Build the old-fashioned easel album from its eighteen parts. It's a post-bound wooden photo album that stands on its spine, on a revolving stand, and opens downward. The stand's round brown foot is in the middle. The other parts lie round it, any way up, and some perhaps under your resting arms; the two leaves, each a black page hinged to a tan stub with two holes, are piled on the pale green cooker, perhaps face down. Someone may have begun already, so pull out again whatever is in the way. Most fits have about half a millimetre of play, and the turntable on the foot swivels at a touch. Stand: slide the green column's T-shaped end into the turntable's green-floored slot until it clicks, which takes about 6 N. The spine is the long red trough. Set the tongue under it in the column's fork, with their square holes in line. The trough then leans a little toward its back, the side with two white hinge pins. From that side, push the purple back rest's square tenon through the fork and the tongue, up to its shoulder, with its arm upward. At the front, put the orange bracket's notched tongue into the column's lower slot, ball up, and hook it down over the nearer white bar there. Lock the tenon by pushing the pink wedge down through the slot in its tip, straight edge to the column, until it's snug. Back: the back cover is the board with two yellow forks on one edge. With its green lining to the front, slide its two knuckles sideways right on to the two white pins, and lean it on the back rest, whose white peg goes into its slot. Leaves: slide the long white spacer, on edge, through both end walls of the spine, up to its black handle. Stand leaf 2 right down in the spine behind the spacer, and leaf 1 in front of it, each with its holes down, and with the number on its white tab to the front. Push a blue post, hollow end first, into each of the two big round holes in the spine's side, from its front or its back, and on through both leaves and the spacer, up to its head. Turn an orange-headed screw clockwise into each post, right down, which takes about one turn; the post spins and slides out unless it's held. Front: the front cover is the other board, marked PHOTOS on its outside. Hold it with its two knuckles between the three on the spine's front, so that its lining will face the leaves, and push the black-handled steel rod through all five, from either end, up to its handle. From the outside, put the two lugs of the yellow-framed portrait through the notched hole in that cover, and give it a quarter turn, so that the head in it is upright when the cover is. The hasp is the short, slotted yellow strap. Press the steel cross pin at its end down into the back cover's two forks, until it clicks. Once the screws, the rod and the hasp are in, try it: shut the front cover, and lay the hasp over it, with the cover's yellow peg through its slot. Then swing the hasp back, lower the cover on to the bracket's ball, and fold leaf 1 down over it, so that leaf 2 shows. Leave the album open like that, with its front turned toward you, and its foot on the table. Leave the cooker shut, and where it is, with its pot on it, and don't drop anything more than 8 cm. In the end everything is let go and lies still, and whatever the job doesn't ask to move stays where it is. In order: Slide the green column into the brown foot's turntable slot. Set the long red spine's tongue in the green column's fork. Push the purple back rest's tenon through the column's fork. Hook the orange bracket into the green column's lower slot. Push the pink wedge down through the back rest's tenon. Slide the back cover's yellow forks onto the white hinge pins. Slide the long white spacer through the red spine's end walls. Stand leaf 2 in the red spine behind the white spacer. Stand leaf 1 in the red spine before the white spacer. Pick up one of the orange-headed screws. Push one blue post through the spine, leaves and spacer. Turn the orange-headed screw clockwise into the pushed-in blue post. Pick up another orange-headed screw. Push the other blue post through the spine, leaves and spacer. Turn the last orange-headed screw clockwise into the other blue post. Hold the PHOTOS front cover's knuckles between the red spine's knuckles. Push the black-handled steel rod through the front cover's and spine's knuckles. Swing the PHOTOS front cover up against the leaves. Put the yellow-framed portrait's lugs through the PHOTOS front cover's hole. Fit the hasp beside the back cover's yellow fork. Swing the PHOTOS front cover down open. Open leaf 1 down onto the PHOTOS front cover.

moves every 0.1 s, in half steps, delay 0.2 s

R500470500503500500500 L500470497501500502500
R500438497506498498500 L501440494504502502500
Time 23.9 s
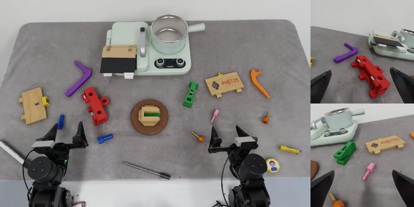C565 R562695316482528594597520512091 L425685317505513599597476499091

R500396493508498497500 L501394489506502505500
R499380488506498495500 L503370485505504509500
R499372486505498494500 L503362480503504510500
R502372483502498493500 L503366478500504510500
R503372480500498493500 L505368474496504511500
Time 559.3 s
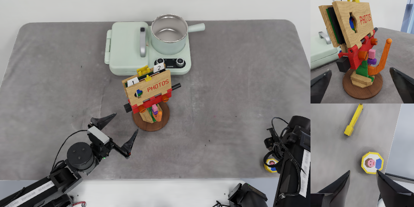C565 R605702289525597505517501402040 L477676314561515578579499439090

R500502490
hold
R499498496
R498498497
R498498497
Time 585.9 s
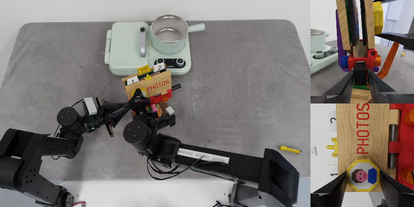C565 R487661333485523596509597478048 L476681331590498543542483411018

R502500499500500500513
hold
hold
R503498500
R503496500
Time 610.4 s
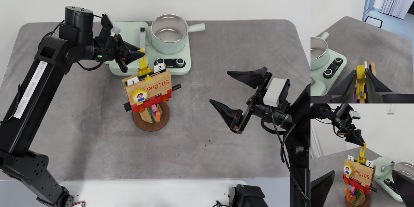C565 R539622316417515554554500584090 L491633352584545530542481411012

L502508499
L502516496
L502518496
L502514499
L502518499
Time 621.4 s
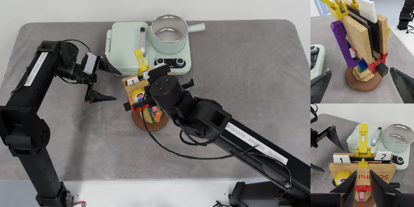C565 R497643332465557575591500542019 L469668343591540488486501401091

L498504494
L498504494
L498502494
L498502494
L499502496
L499502496
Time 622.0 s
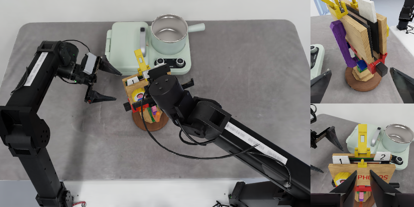C565 R498643332466557575591500541019 L469668343591540487486501401091

L499502496
L499502496
L499502496
hold
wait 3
R493510513
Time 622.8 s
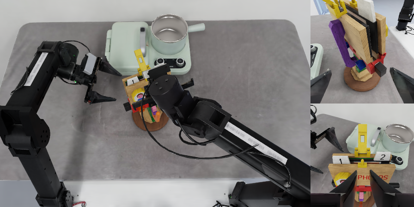C565 R498643332466557575591500541019 L469668342591540487486499401091

R487520525
R489516521
R488512517
R488512517
R486516518
R489512516
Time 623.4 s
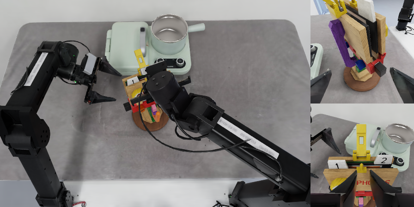C565 R496647337467557575592500540019 L469668342591540487486499401091

R490508510
R489508509
R490508510
R491510512
R491508512
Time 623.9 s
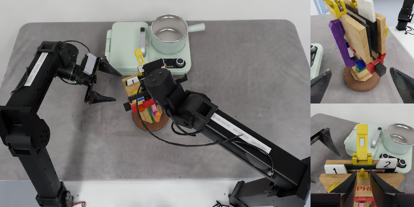C565 R494649340467557575592500540019 L469668342591540487486499401091

R492506506
R493504500
R494502499
R496502501
R496502501
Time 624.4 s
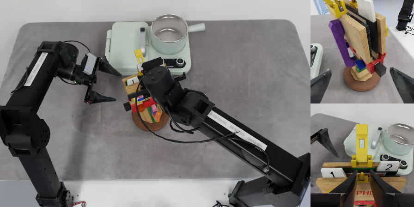C565 R494650342467557575592500540019 L469669342591540487486499401091

R496502498
R496502498
hold
hold
R497502500
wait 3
R497500500501498502480
R497500500501498502481
R500498500500500500494
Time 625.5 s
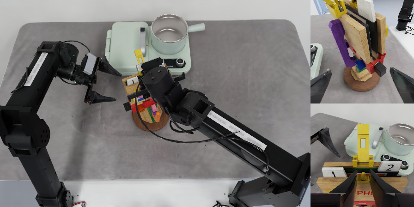C565 R493651342466557575591500541006 L469669342591540487486499401091

R500498500500500500494
R500498500500500500494
hold
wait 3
R508496481508500504507
R516494465516500508500
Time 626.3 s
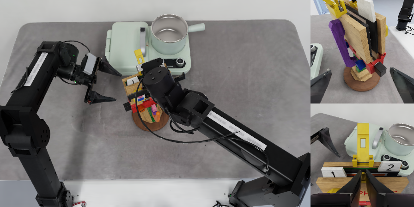C565 R493651342466557575591500541007 L469669342591540487486499401091

R521496451522500509500
R523500447523500510500
R524508446523500510500
R523514447524502512500
R522520450524502512500
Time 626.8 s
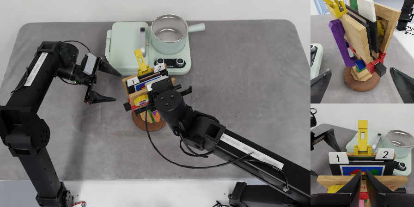C565 R498651331462541583591500542007 L469669342591540487486499401091

R521526451524500512500
R519532455526500510500
R517536459526500510500
R514536466523500510500
R512534473520500510500
